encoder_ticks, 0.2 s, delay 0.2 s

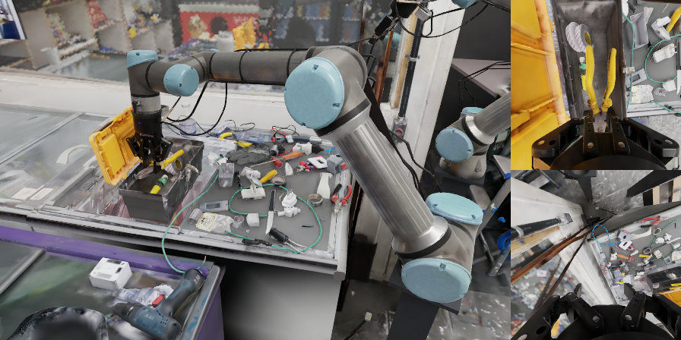R joints 76 -125 111 -105 -83 -11, 379 -231 418, 50 0 -87, 2 100 1, 88. L joints 91 -48 56 -96 -83 -104, 759 492 155, -4 13 -99, -97 -26 0, 30. Camera 26 1079 708, 46 -71 -53, -84 -54 0
2908,622,3313,856,1104,1921,88,3087,1500,2682,959,1109,870,30

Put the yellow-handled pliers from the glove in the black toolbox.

2908,622,3313,856,1104,1921,88,3086,1513,2714,914,1111,865,0
